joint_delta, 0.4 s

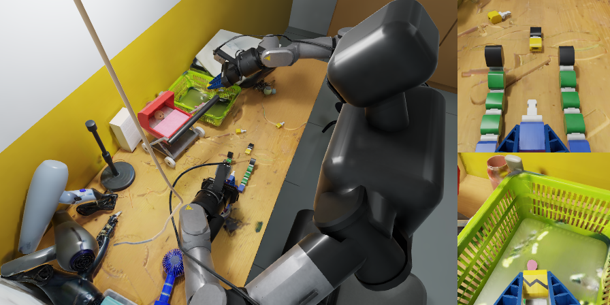R joints -42 -71 38 -87 102 -29 86, 584 -283 129, 74 35 -58, 42 -91 0, 18. L joints -43 62 -63 -97 -39 -36 4, 335 34 52, 5 -90 -44, -100 -6 1, 18. Camera 118 469 866, 27 -53 -81, -89 -45 0

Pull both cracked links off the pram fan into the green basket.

R499500500500500500500518 L500500500500500500500482
